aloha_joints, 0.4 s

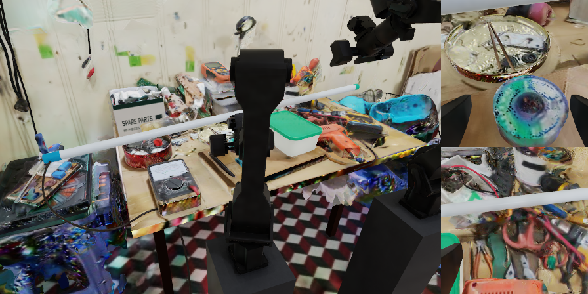R joints 1 70 74 -44 0 -1, 356 -228 277, 77 0 -64, 1 -100 1, 86. L joints -24 92 21 45 -16 -8, 362 119 60, 91 -10 -41, -11 -99 0, 69. Camera -321 391 473, 82 -26 -51, -31 -95 0
[-0.425, 1.602, 0.366, 0.790, -0.287, -0.136, 0.80, 0.011, 1.230, 1.291, -0.763, 0.008, -0.011, 1.00]

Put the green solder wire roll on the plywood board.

[-0.446, 1.284, 0.880, -0.485, -0.202, -0.233, 0.77, 0.011, 1.230, 1.291, -0.763, 0.008, -0.011, 1.00]
